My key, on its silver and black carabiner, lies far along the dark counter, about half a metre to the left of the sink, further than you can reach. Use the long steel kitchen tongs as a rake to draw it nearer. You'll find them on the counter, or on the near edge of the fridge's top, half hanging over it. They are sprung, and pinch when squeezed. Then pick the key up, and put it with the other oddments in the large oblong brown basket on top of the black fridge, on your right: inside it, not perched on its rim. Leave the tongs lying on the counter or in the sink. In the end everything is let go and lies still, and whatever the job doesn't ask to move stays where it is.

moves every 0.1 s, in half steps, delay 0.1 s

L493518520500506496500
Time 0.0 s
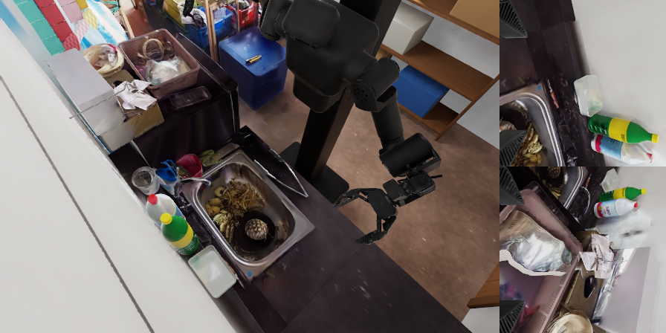C560 R416666516474560424405499532103e505664575 L559700312423558473466499594103e629712384

L486536540503514492500
L476562570506522487490
L470576587506526483490
L468586599505530481485e543492543
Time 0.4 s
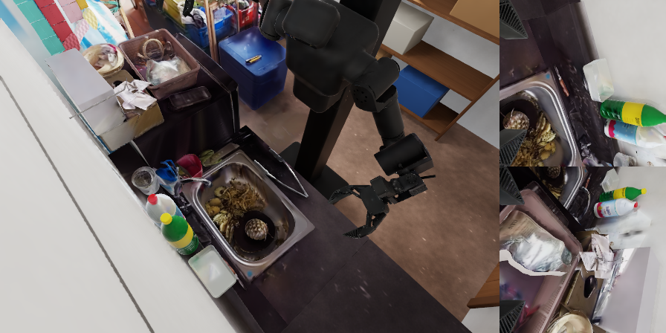C560 R416666516474560424405499532103e505664575 L554710324425565485480500598097e632712389

L470588598503530480490e545486538
L475590600504530477488
L470588602502532478492
L469586601500532478488
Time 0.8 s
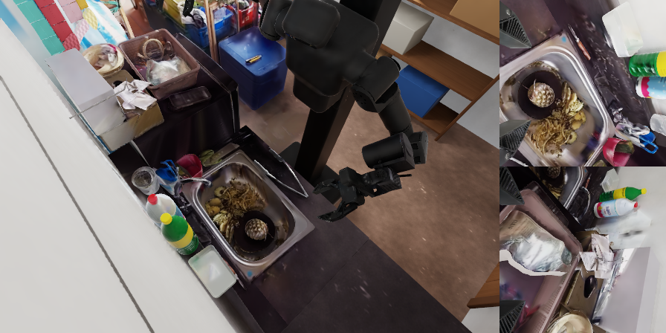C560 R416666516474560424405499532103e505664575 L547727344434575500501500600082e639710395

L470586602500532478491
L472586602498532479488
L470584602498534479492
L470584602498534479489
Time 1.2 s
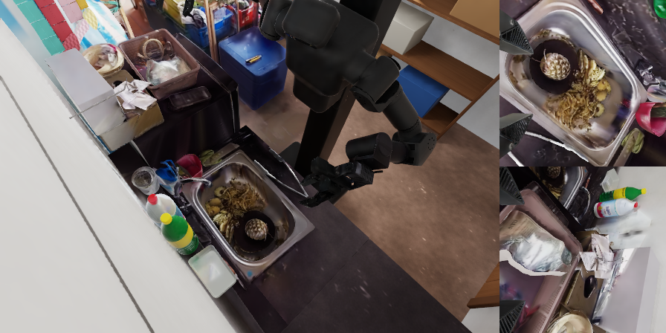C560 R416666516474560424405499532103e505664575 L541745364447584513523500597069e641707393

L468582599494532481492
L468582599493532481488
L468580599493534481491
L467574591491532482489
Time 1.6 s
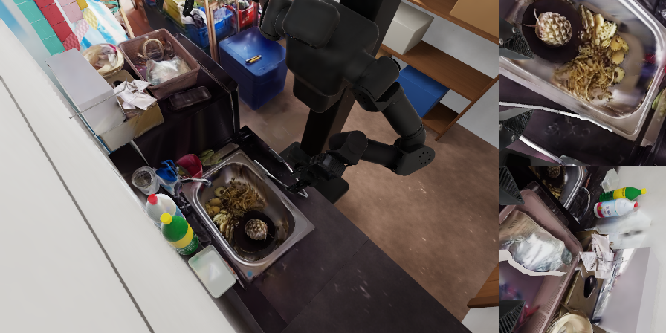C560 R416666516474560424405499532103e505664575 L535763384463591519544499590057e635707384

L466570582490530485492
L469552564492524490492e432530486
L474536547493518494495e448528504
L486520529499510496500
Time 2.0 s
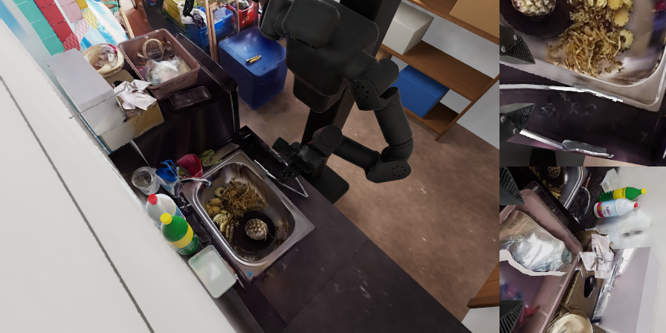C560 R416666516474560424405499532103e505664575 L530774397474595518558500581047e623711378

L494504511
hold
hold
hold
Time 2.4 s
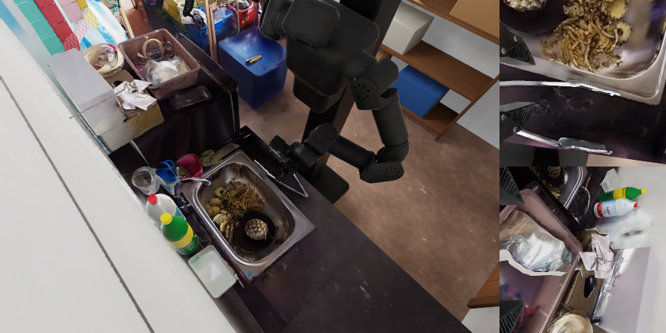C560 R416666516474560424405499532103e505664575 L529775399475595519560500580046e620713379

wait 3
L495522504
L490544506
L491562506
L493570505
L501560504e508516538
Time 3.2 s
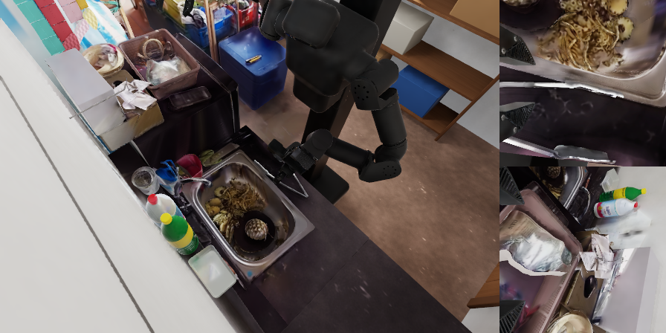C560 R416666516474560424405499532103e505664575 L527786400475595519560500580046e620715383

L503546503e510512530
L503524501500498500460
L502508499500498500460
L499500498500500500464
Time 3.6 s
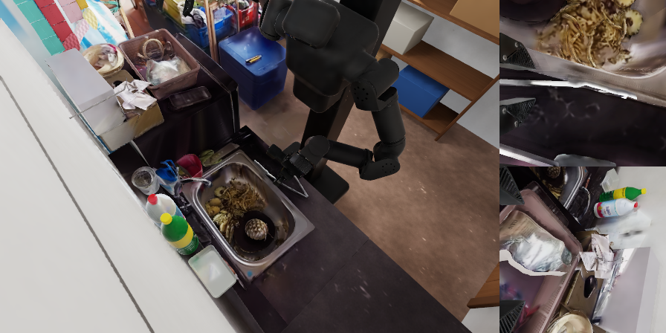C560 R416666516474560424405499532103e505664575 L527792400475595519559500580016e621717387

L499500498498500501483
L499500498498500501493
L499500498500500500494
L499500498500500500494
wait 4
L506480487
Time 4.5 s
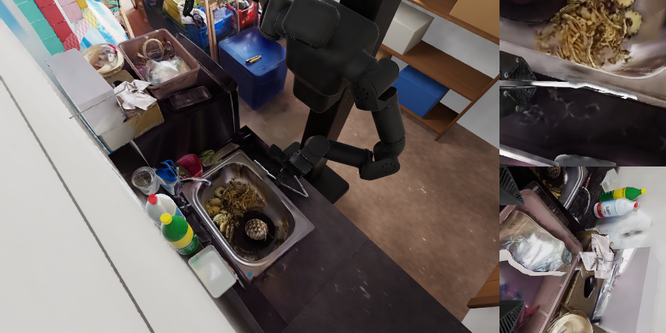C560 R416666516474560424405499532103e505664575 L527792400475595519560500580007e622716386

L510458477
L519446456498504501494
L525444445499508503494
L542464421498518501494
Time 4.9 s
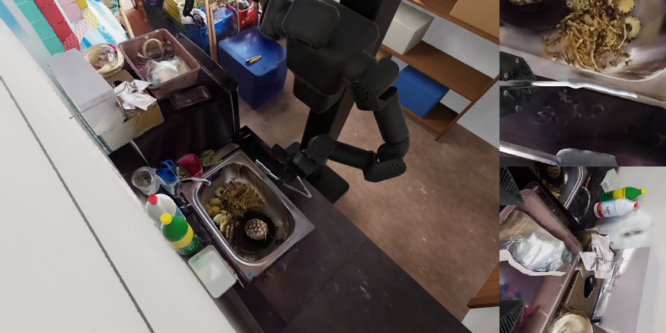C560 R416666516474560424405499532103e505664575 L530782393475595520562500578006e626711380

L556486409497528499494
L567500394497528497494
L568502395497528497494
L567502392497530497494
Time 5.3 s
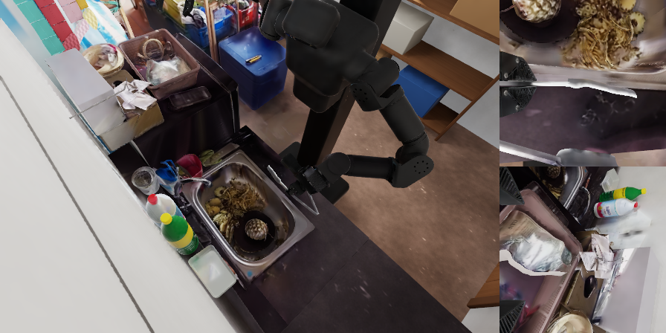C560 R416666516474560424405499532103e505664575 L541781375480595525578500563006e634697371

L566502396497530499494
L567502394497528497494
L566502396497530497494e497468477
L561498394497530499494e488486481
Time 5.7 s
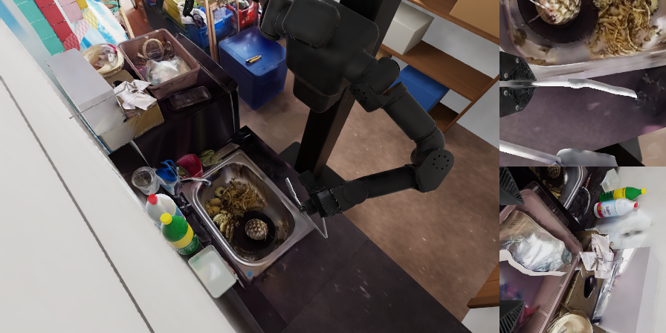C560 R416666516474560424405499532103e505664575 L554781356487595529591500541006e637687364

L557498394497528499494
L555498394497528499494
L551498396498528501494
L546500398498528501494
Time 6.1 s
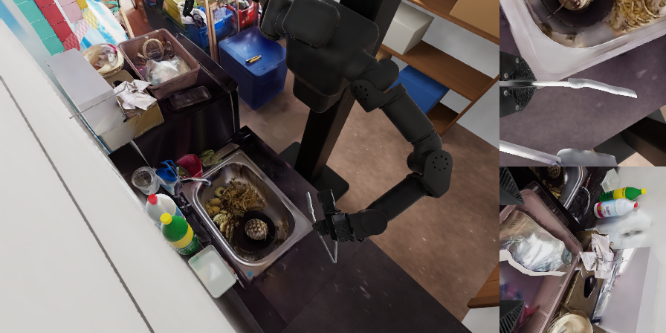C560 R416666516474560424405499532103e505664575 L568781336495595531598499519006e630687360

L540500400498526501494
L515522434499514503494
L492542464500504504494
L486544493
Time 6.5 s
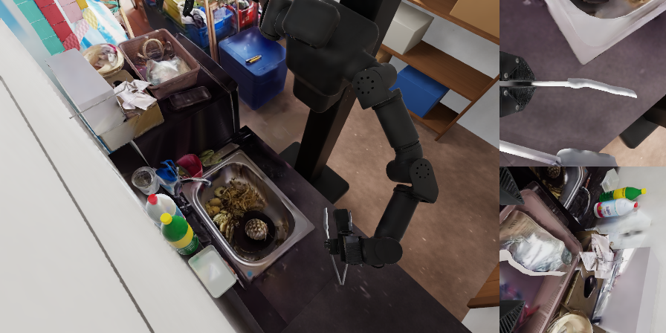C560 R416666516474560424405499532103e505664575 L576787323499595531600499505006e616692356

L483534496
L488516498501500502540
L491504499500500500540
L496500500498500501532
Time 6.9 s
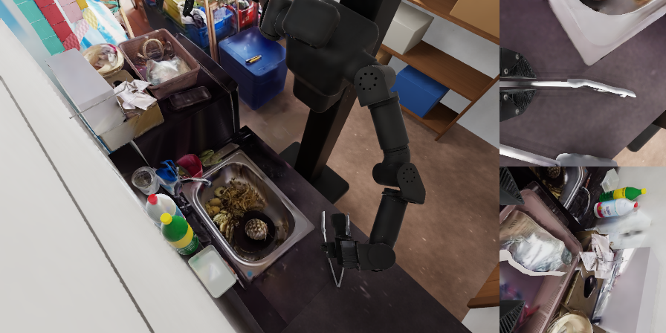C560 R416666516474560424405499532103e505664575 L574792322498595531600500506032e608694354

L498500501500500500514
hold
hold
hold
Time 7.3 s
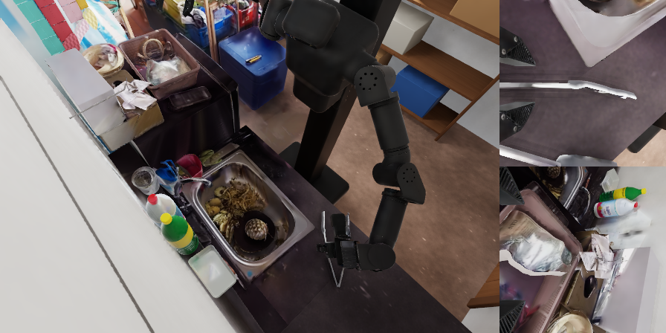C560 R416666516474560424405499532103e505664575 L574791322498595531600500506046e608694354

hold
hold
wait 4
L501476502500498500500
L500450504503494501500
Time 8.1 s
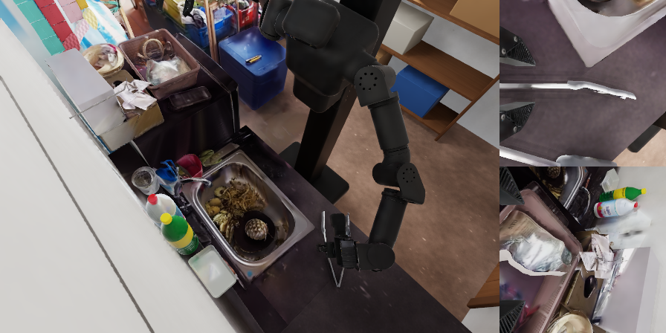C560 R416666516474560424405499532103e505664575 L572790323498595532600500506046e612692355

L509422507504484500505
L511402513506474500505
L518434523506450500505
L523474530506430498500
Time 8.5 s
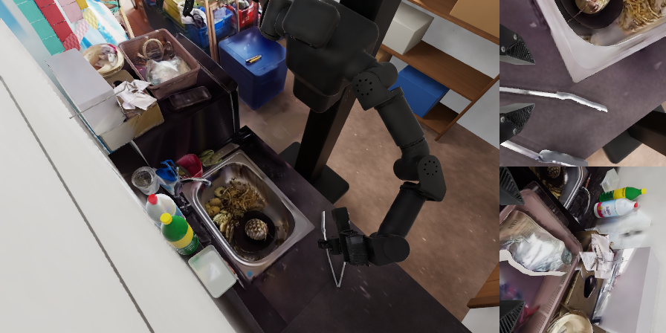C560 R416666516474560424405499532103e505664575 L569772323485593533595504532050e628683357

L533498541509432494500
L536510535507462491500
L530518533507474491500e530476516
L513508521504464499500e545514542
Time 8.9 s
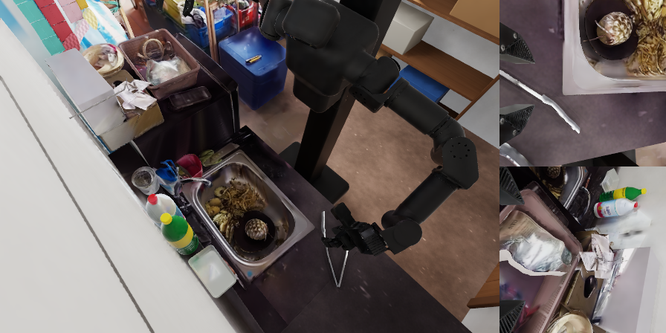C560 R416666516474560424405499532103e505664575 L572771328474592529577501564052e643669361

L514506531505440502500
L519510542508424503500
L510506546508418510500
L500500537504418511500
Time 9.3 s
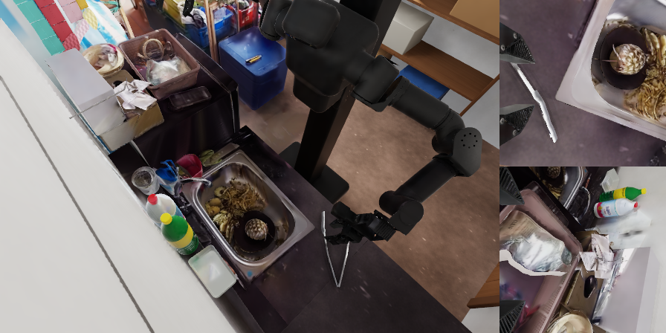C560 R416666516474560424405499532103e505664575 L574773332460591515535500594052e654678378

L499498535502420510500
L496496534500420511500
L495494532500420511500e487594641
L493492531498420512500e456608649
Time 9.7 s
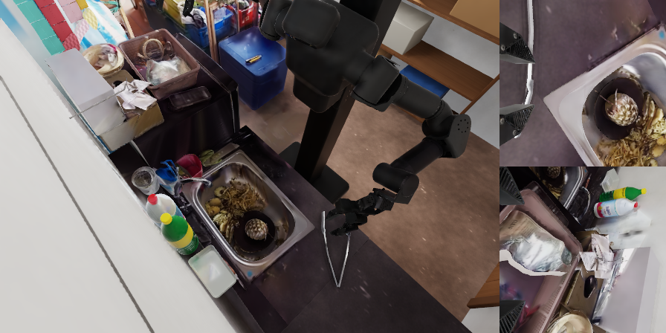C560 R416666516474560424405499532103e505664575 L576774339456589488476500597052e656692404

L484490526494418513500
L484492530496418512500
L482492531494418513500
L482492531494418513500
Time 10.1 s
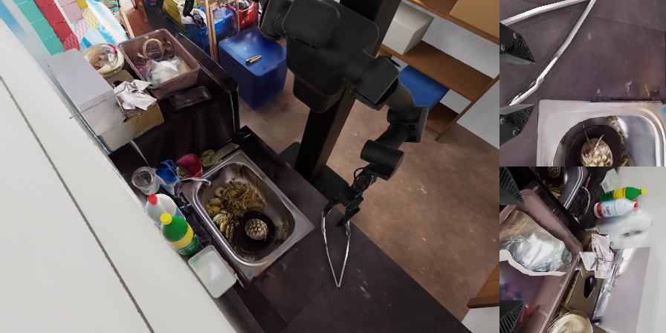C560 R416666516474560424405499532103e505664575 L577773343468585459424503565052e643709431

L485496532496422510500
L505498524493418505500e514472542
L516506530498424501505e521472532
L521514541503434501505e515478526
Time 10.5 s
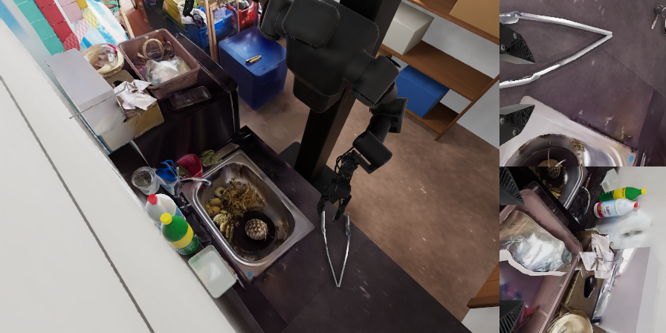C560 R416666516474560424405499532103e505664575 L574771346484580443404500527053e634711444

L514514535504462500500e509486516
L500512522506494500500
hold
L503498497
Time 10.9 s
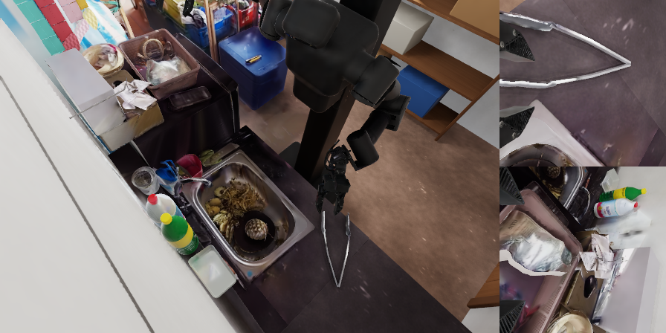C560 R416666516474560424405499532103e505664575 L575773350493582443401499511056e635709446

L503498497
L503498497
hold
hold
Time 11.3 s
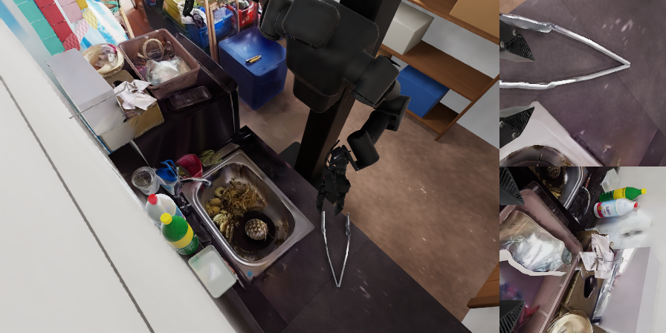C560 R416666516474560424405499532103e505664575 L575773350494582443401500511056e635710446

hold
L499520496500496500500
L496540491500494500500
L491558493e509506473
L492562490e518504465
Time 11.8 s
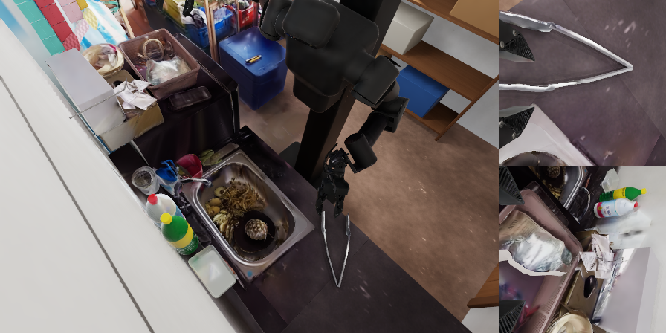C560 R416666516474560424405499532103e505664575 L575779348495582443400499507056e634711444

L497556493499502498495
L495546493500500500495
L494526500501500502460e511502478
L497508499500500500460e514496481
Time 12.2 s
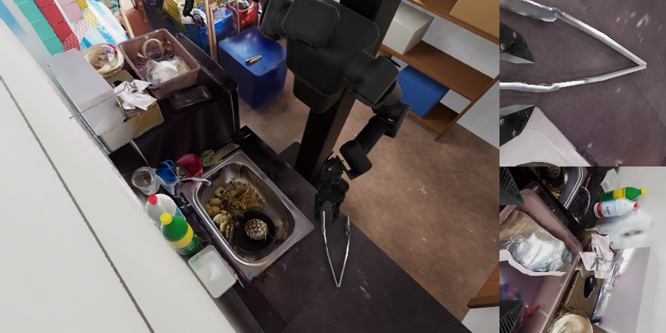C560 R416666516474560424405499532103e505664575 L574788346495582442400499507042e636712440

L501502502501502497460
L499502503500500500475
L498500501500500500488
L499502503500500500488
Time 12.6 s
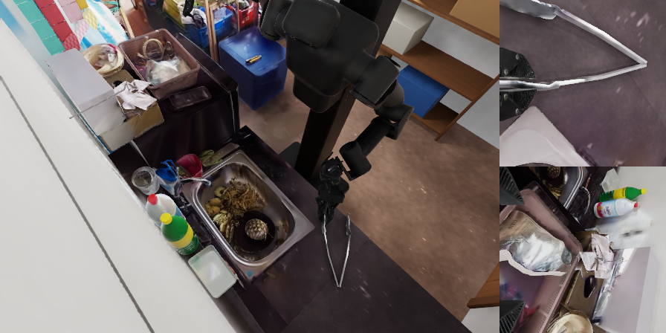C560 R416666516474560424405499532103e505664575 L575788346496582442400500507012e637712438

L499502503500500500488
hold
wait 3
L501474497
L503446492
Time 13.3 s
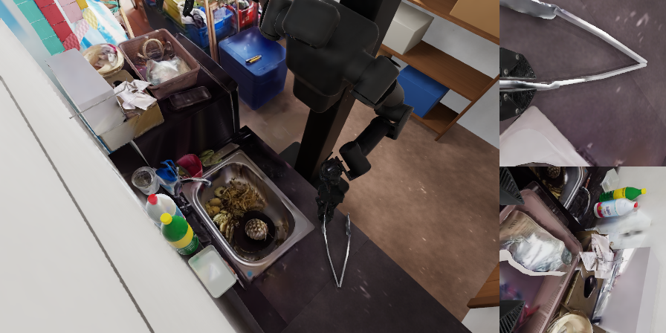C560 R416666516474560424405499532103e505664575 L574787348495582444400500508012e639711436

L519426451497504499490e541484447
L533422420497508499490e555480416
L553446384493514494490
L556476370494516496490
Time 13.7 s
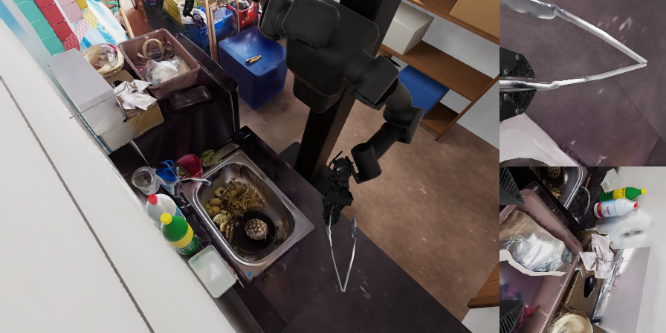C560 R416666516474560424405499532103e505664575 L579776336492583445401499514012e645708425

L560488364496516495490
L560486364496516495490
L558486365496516495490
L557486368498514494490e504474406
